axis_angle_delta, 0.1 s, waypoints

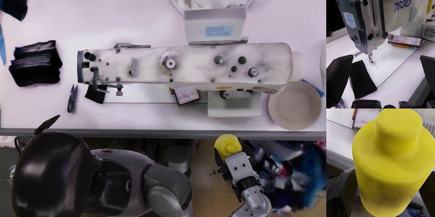R 57 -277 125, 70 36 -62, 43 -90 -3, 62. L 89 156 187, 71 -69 -16, -71 -70 -9, 81. Camera 161 -207 863, -1 15 -99, 3 -99 -15

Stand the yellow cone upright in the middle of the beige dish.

right position: 0.3 -8.3 0.6; rotation: -0.24 0.02 -0.97 16.4; gripper: 2.1
left position: 0.1 0.0 0.0; rotation: -0.34 0.92 -0.19 0.6; gripper: 8.2
